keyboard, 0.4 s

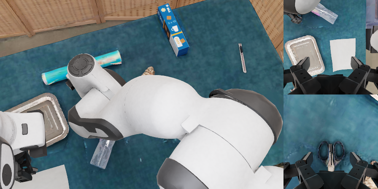R -151 965 306, 0 100 0, 70 0 72, 78. L -269 692 98, 1 100 -2, 20 -2 -98, 85. Camera 995, 0 94 34, 100 0 0

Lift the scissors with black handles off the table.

R> f6
